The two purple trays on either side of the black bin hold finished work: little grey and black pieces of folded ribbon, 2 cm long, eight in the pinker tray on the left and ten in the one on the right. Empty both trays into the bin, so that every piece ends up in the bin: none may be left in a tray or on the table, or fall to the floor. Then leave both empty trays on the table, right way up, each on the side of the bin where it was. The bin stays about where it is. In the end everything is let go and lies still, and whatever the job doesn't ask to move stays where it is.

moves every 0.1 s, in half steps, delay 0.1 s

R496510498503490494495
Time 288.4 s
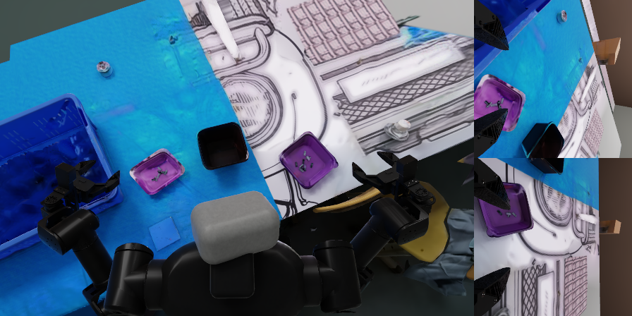C573 R607772338469558575592499539093e573766236 L388776332533558575592497462092e415763222

R492522497505478487495
R490542493506468483487e532486452
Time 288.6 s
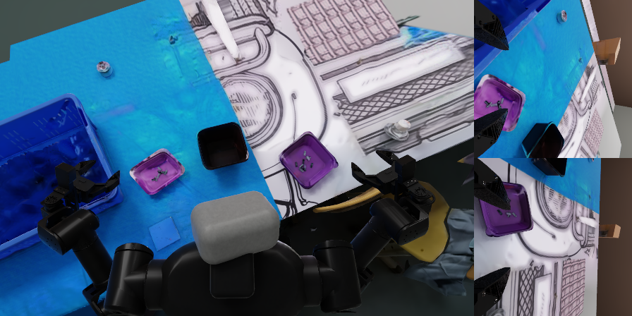C573 R605772339466557575589495544091e573765235 L388776332533558575592497462092e415763222

R488550492509460478489e549478441
R486560485507456475484
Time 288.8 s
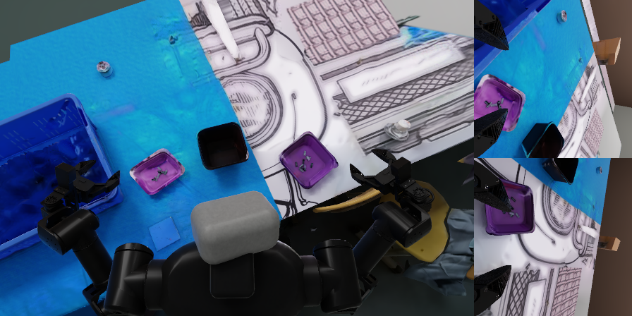C573 R604777338459557571580484558082e577764230 L388776332533558575592497462092e415763222

R482560486507456475489
R483556491508456476484e559470479
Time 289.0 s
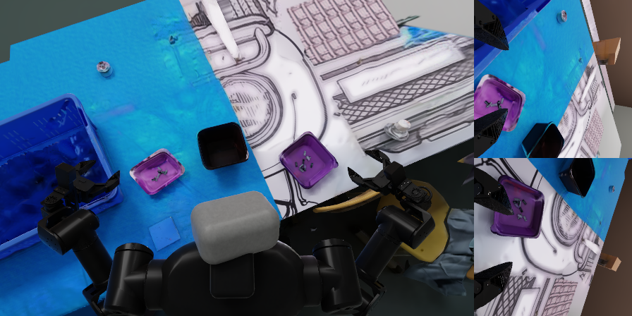C573 R602781338455558567570476567075e581762227 L388776332533558575592497462092e415763222

R483556491508456476489e564466487
R485560487507454475484
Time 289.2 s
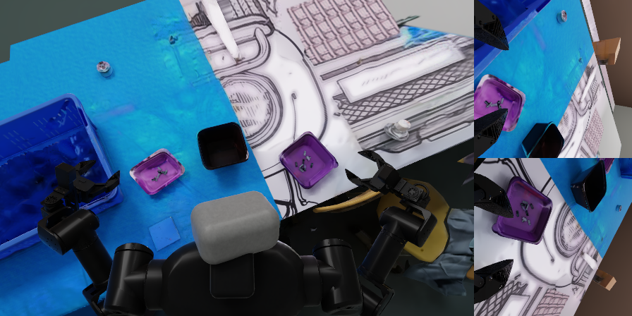C573 R600786337450560562555467576067e587759226 L388776332533558575592497462092e415763222

R482558489508454476488
R485554492510456475484
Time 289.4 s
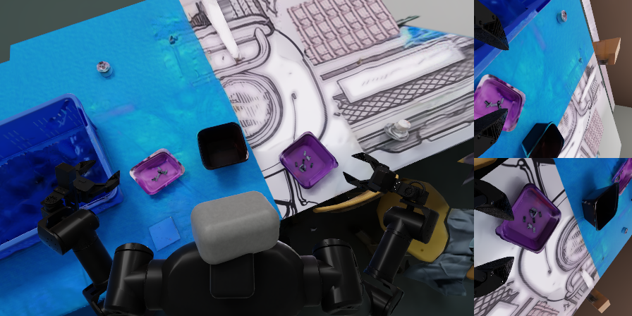C573 R598791336446563555538460583058e592756227 L388776332533558575592497462092e415763222

R485552495510456475489
R485552495510454475488
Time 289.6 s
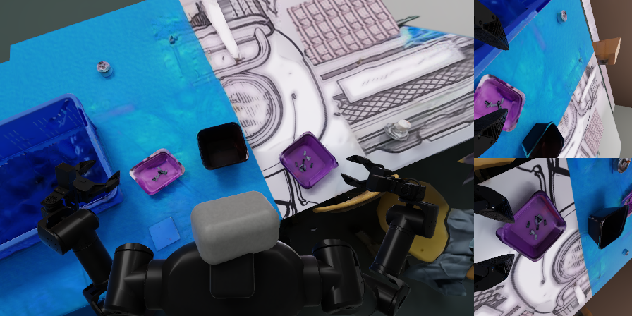C573 R596796335443566549519453586050e596754230 L388776332533558575592497462092e415763222

R485550495510456475492
R483552496510456475495
